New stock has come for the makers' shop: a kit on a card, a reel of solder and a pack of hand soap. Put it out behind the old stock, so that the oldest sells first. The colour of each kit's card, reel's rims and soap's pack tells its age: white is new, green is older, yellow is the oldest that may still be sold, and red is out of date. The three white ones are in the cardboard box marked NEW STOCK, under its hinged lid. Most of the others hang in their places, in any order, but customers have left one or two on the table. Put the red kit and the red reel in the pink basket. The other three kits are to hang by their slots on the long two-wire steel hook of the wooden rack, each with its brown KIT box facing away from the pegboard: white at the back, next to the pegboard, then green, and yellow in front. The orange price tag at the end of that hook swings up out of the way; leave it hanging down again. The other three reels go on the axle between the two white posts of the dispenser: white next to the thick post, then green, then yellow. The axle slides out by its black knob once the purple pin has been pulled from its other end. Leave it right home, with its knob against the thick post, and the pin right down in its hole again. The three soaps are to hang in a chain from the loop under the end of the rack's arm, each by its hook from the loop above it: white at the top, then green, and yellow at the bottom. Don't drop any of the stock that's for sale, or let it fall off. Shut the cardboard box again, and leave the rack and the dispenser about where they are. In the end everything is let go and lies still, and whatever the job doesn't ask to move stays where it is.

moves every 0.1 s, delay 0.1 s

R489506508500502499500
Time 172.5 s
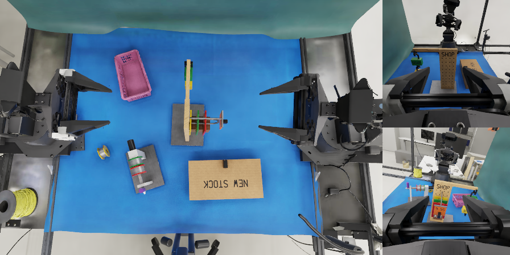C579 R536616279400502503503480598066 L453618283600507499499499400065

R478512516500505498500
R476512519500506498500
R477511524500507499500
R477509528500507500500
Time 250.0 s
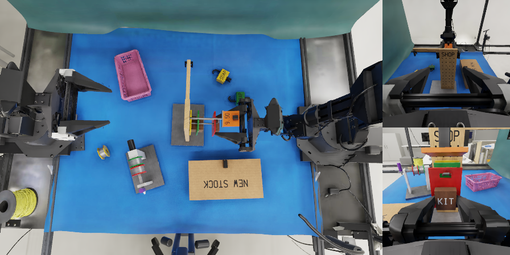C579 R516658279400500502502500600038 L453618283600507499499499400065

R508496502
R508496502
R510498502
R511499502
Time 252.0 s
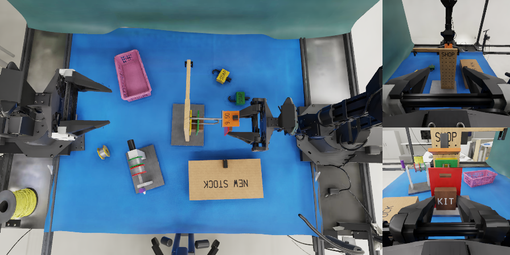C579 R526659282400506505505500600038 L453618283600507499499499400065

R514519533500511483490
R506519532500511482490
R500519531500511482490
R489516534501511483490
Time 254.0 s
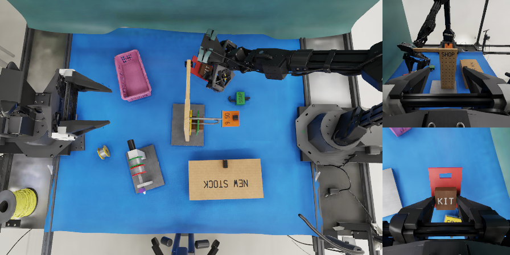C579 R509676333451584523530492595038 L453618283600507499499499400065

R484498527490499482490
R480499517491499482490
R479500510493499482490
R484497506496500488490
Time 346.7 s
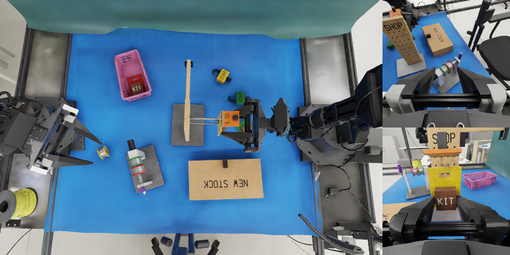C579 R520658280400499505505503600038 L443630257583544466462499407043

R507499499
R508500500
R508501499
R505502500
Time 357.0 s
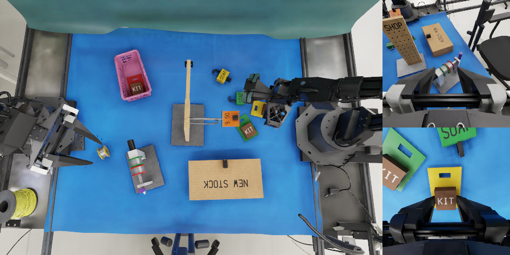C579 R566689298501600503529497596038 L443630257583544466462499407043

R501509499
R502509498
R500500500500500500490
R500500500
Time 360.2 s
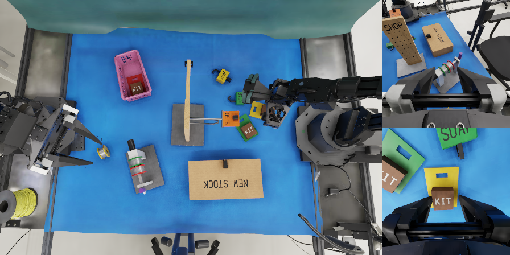C579 R566690299500600503529497596051 L443630257583544466462499407043

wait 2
R500486497
R500471496500498500500
R498466484499491502500
R494467474500484505500
R495473466499479506500
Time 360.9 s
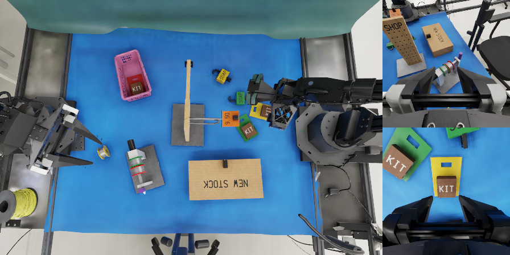C579 R567681294500600502522498598051 L443630257583544466462499407043

R497478464499478505500
R499484466499478504500
R500487468499478504500
R496488472499477503500
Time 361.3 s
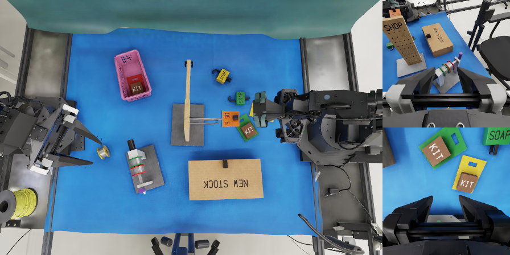C579 R567674282494600501495499600051 L443630257583544466462499407043

R494489474499477503500
R487491477499478502500
R480490480499478503500
R476492482498478502500
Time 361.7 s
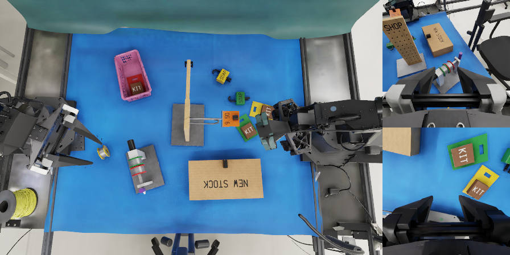C579 R565672274493600498468499595051 L443630257583544466462499407043

R473494483497478502500
R472496483496478502500
R471497482496478502500
R473497481495479501500
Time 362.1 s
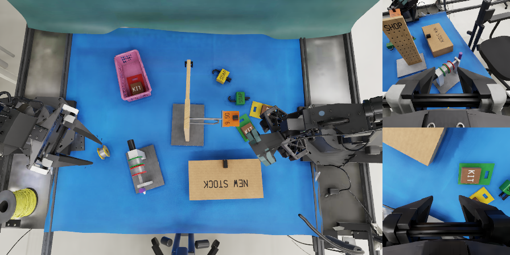C579 R558672270494600493443502582051 L443630257583544466462499407043

R474497480495479501500
R475495480495479502500
R476493478494479503500
R476489476495479503500
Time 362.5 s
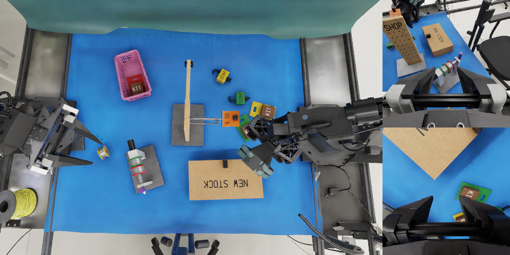C579 R552672264497599487424506564051 L443630257583544466462499407043

R476487475495479503500
R475485476496478504500
R474485477497478504500
R471487480499478504500
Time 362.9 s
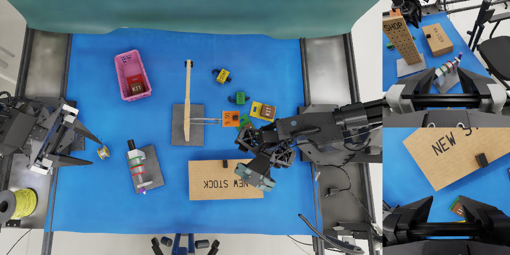C579 R545668257499598482409506542051 L443630257583544466462499407043

R469489482499478504500
R467492488499479504500
R468495492499482504500
R472496495499486504500
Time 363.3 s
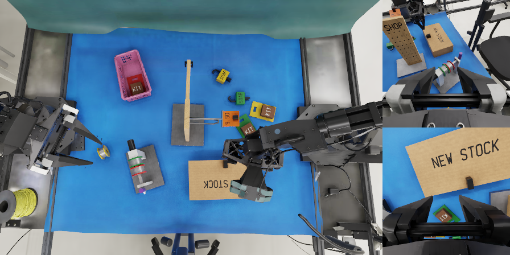C579 R536667253501598482402504517051 L443630257583544466462499407043

R476498497499489503500
R479498499499491503500
R482498500499494503500
R484497500499495503500
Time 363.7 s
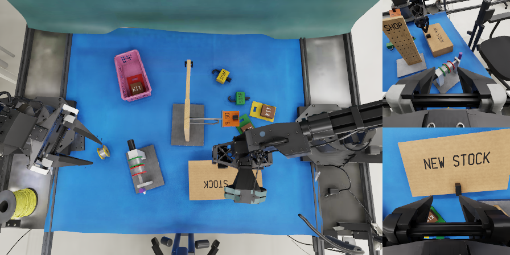C579 R531668253501598482400502505051 L443630257583544466462499407043

R485497499499495502500
R484496500499495502500
R484496500499495503500
R486496500499496503500
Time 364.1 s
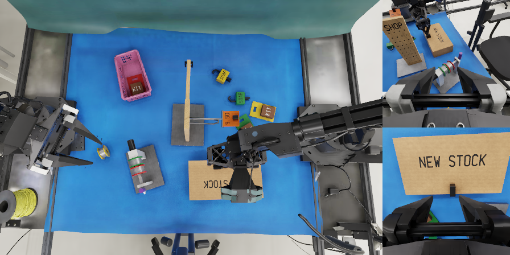C579 R528669253502598482400502499051 L443630257583544466462499407043

R490496499499498502500
R492495499
R492494499
R492494499
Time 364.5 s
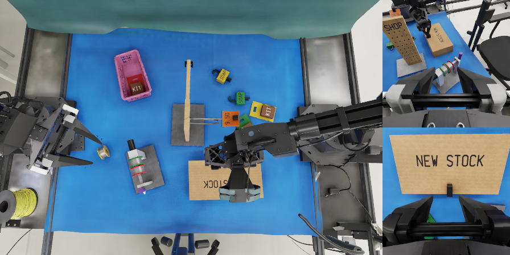C579 R527669253502598482400502497051 L443630257583544466462499407043

R493495499
R493494499
R493494499
R493494499
R493494499
R493494499
R495496499
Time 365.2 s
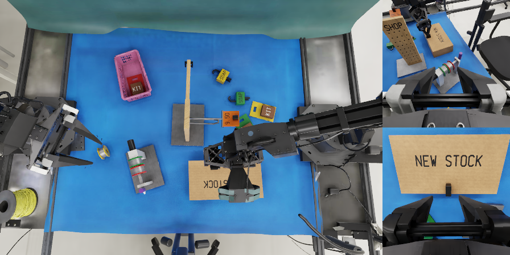C579 R526668253501598482400501497051 L443630257583544466462499407043

R498498499
hold
hold
hold
R499499499
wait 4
R501507499499501500482
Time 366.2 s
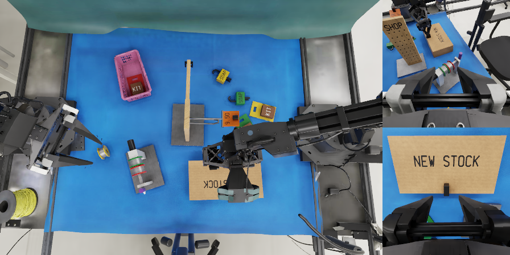C579 R525668253501598482400500497051 L443630257583544466462499407043

R502514498498502499482
R503515499498502499489
R506517500
R506517499
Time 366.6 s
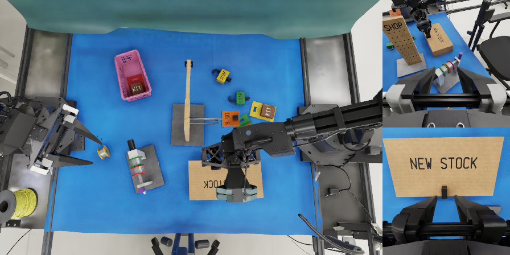C579 R524671252499598479400499498033 L443630257583544466462499407043

R507517498
R506512498
R507512499
R507513498
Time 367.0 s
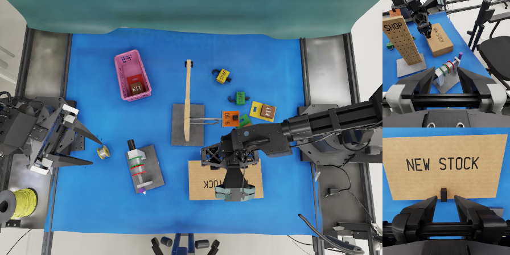C579 R524674252499598479400498499033 L443630257583544466462499407043

R507514497
R507514497
R508511497
R508508498
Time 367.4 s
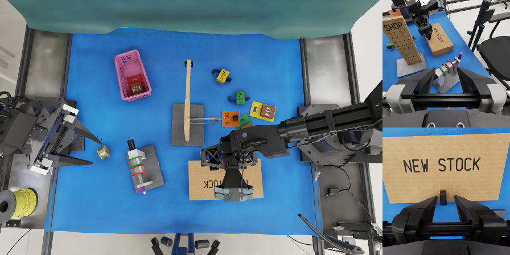C579 R524676252499598479400498500033 L443630257583544466462499407043

R508506498
R507506498
R506505498
R504504499
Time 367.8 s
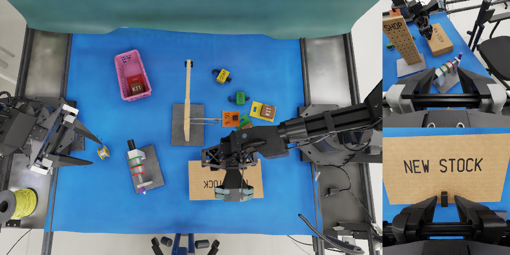C579 R524677251499598479400499499033 L443630257583544466462499407043

R504503500
R503503500
R504503500
R504503500
R503502500
R503503500
R504503500
R503502500
R503502500
R503503500
R503502500
R503502500
R503502500
R503502500
R503502500
R503502500
R503502500
R503502500
R502502500
R502501500
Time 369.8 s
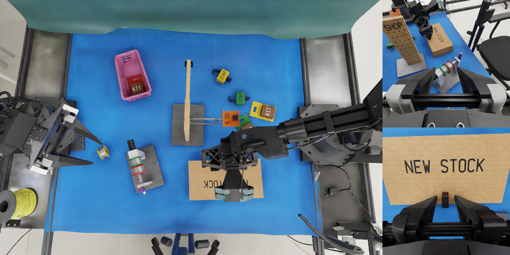C579 R525677251500598479400500499033 L443630257583544466462499407043

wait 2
R501501499499500500495
R501501499499500500495
R500500500500500500492
R501500501500500499492
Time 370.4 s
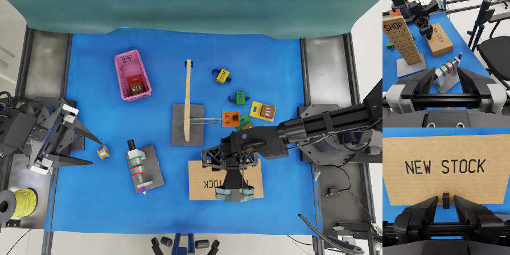C579 R525678251500598479400500499027 L443630257583544466462499407043

R501500501500500499492
R500500501500500500492
R500500501500500500492
R500500501500500500492
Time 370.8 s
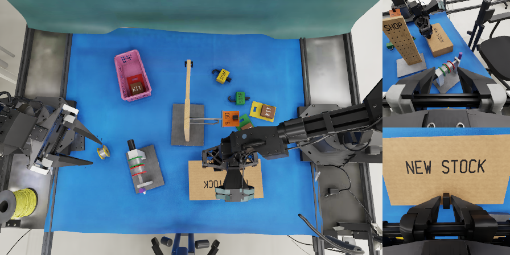C579 R525678251500598479400500499016 L443630257583544466462499407043

R500501501500500500494
R500500501500500500495
R500500501500500500495
R500501501500500500495
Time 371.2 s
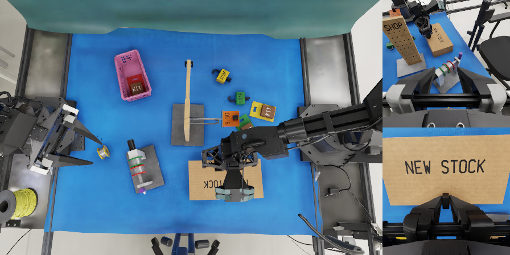C579 R525678251500598479400500499012 L443630257583544466462499407043

R501500501500501499495
R501500501500501499506
hold
hold
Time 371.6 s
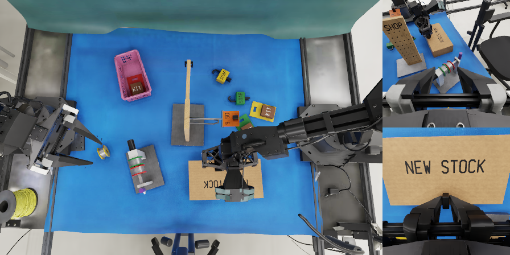C579 R525678251500598479400500499012 L443630257583544466462499407043

hold
R500492500508500500500
R500484498516500500500
R498479495521498502500
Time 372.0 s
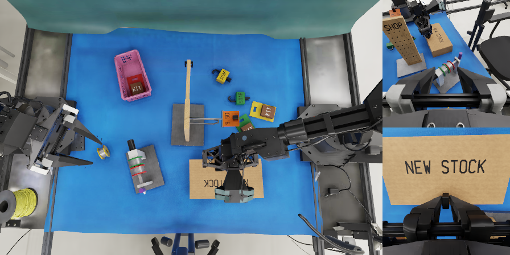C579 R526677252503599487400503501012 L443630257583544466462499407043

R496476493522497503500
R496474491522496503500
R495474490522497503500
R495476488523497503500
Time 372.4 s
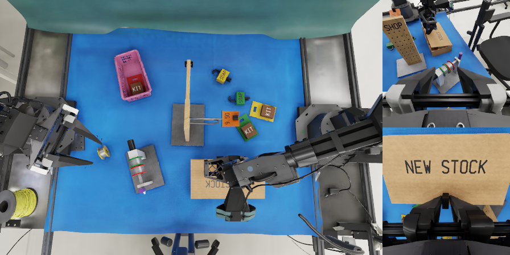C579 R527670250503599514400503501012 L443630257583544466462499407043

R495477487523497503500
R494478485522497503500
R494478484522496502500
R495479483522497502500
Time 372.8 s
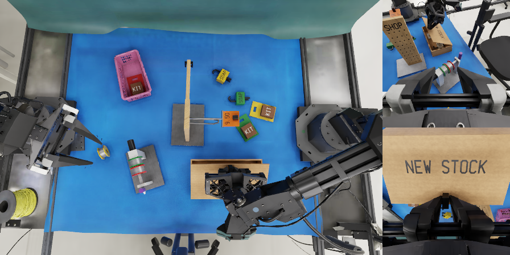C579 R527664247503591541400503501012 L443630257583544466462499407043

R495480481522497503500
R495482480522497503500
R495482478522496503500
R495485481517497503500
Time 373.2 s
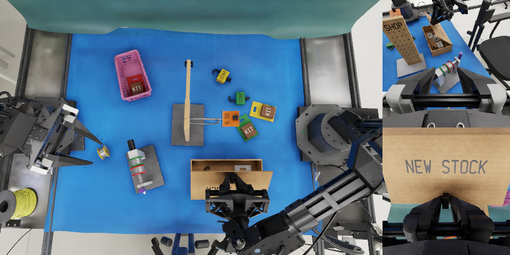C579 R527659242502576565400503501012 L443630257583544466462499407043

R496488484512497503500
R496490487509497502500
R496491487508497502500
R495491487508497503500
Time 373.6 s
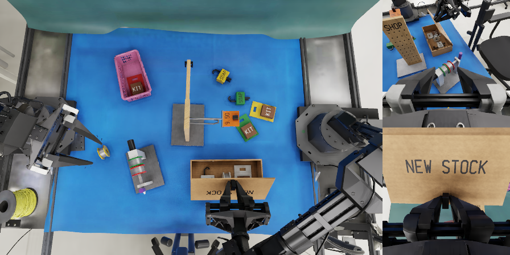C579 R526657238502566576400503500012 L443630257583544466462499407043

R496493490505497503500
R496494493501498503500
R496494494499498503500
R496495494499498502500
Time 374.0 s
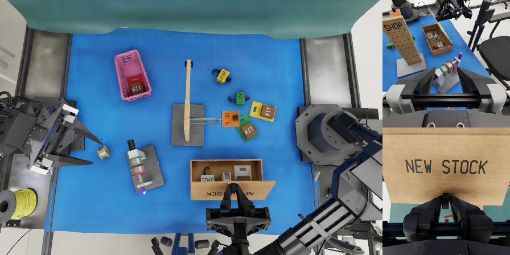C579 R526656237502562579400503500012 L443630257583544466462499407043

R495495494499498502500
R496495495499498502500
R496495495499497503500
R496495495498497503500
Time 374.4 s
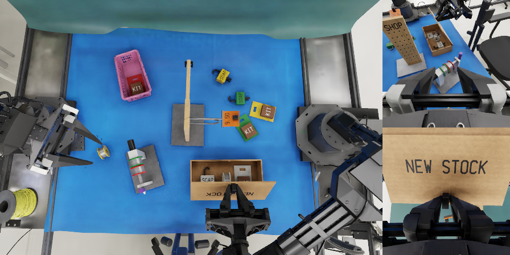C579 R526656237502561579400503500012 L443630257583544466462499407043

R496495495498497503500
R496495495499498503500
R496494495499498503500
R496495495499497502500
R496495495499497502500
R496495496499498503500
R496495495499497503500
R496495495498497503500
R496495495498498503500
R496495495499498502500
R496495495498497502500
R496495495499498503500
R496495495499498503500
R496495495499498502500
R496495495498497502500
R496495496498498503500
R496495495498497502500
R496495495499497502500
R496495495498497502515
R496495495499497502515
R497495496499498502510
R497494497499498502500
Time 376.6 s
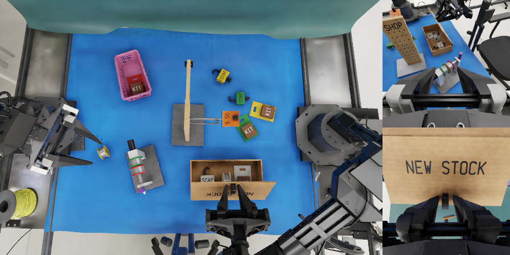C579 R526656236501562579400503499026 L443630257583544466462499407043

R496494497499498502500
R496495497499498502500
R496495497
R496494497499498502500
R496495497
R496495497499498502500
R496495497
R496494497499498502500
R496495497499499502500
R496494497499498502500
R496494497499498502500
R496494498499498502500
R496494498499498503500
R497495497499499502500
R497494497
R497494498
R496494498499498502500
R496495497499498502500
R496494497499498503500
R496494498499498502500
R496495498
R496494498
R496494498499498503500
R497495497499499502500
R497494497
R496494498
R496495497499498502500
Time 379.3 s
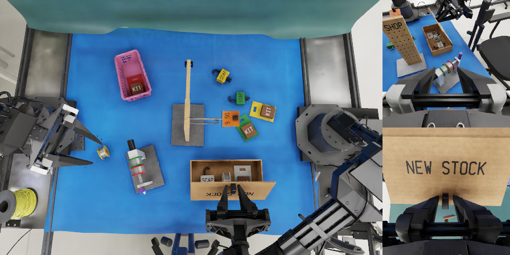C579 R526656236501562579400503499026 L443630257583544466462499407043

R496495497499498502500
R497492499491499502500
R497488500483499503500
R498483502477500503500
R498481505476501503500
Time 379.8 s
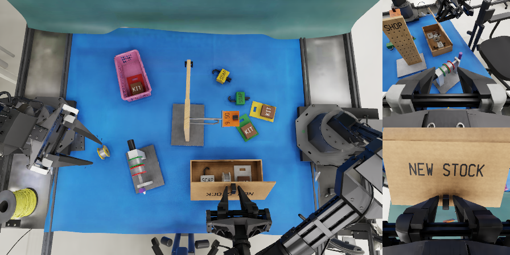C579 R526655235501573569400502499026 L443630257583544466462499407043

R499482506476501503500
R499482505476501503500
R499482505476501503500
R500483504476501503500
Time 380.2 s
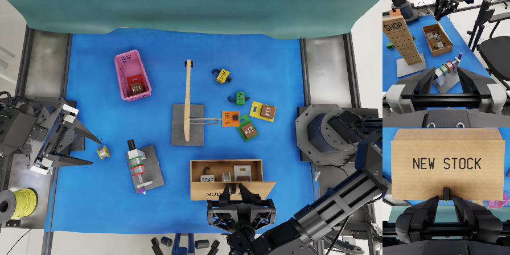C579 R527652237502588547400502500026 L443630257583544466462499407043

R499484505476501503500
R499485507476500503500
R499490513476500503500
R498494519476501503500
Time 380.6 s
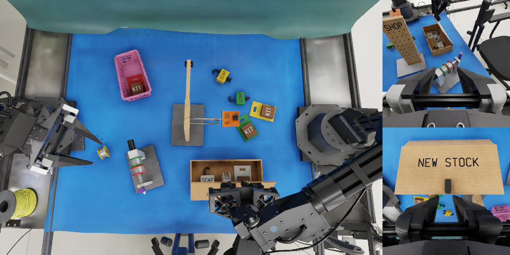C579 R528649239502598521400502500026 L443630257583544466462499407043

R498504520479501503500
R498513518483501503500
R498519507490501503500
R498520496495500503500
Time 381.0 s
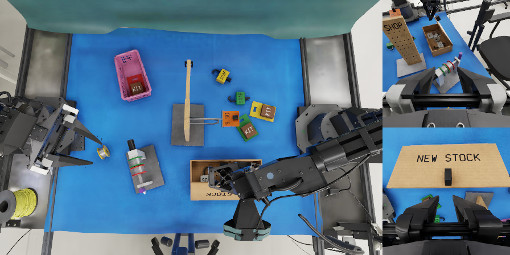C579 R527654246502600501400502502026 L443630257583544466462499407043

R498510483498499503500
R498503476
R499499471
R497495469
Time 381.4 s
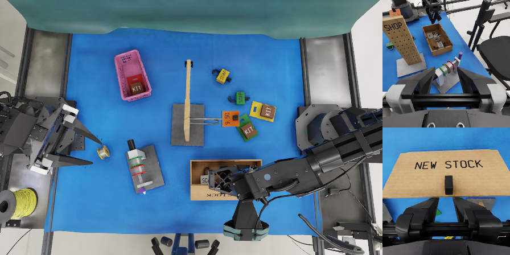C579 R528657240501600501400501502026 L443630257583544466462499407043

R496494468
R495492467
R495493469
R495493473
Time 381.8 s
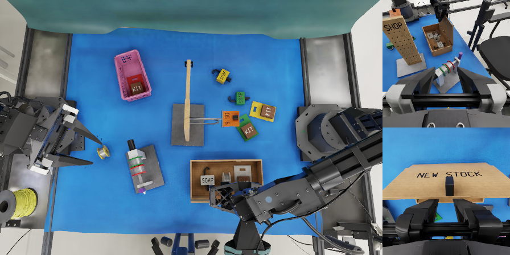C579 R528657231501600501400501502026 L443630257583544466462499407043

R495493478
R495494485
R495494487
R494493487
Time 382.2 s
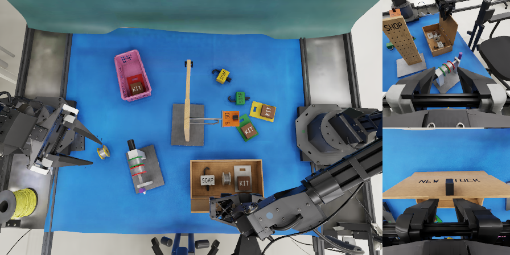C579 R528657226501600501400501502026 L443630257583544466462499407043

R495494486
R495494486
R495493486
R495493486498500502500
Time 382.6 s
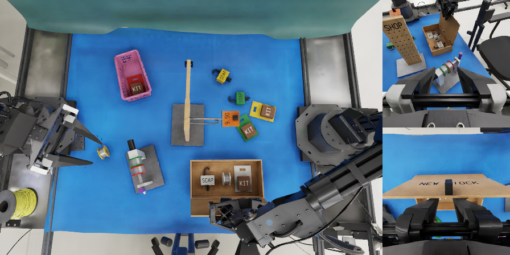C579 R528656223501600501400501502026 L443630257583544466462499407043

R495493489498500502500
R496494491498499502500
R495494493498500503500
R496494494498500503500
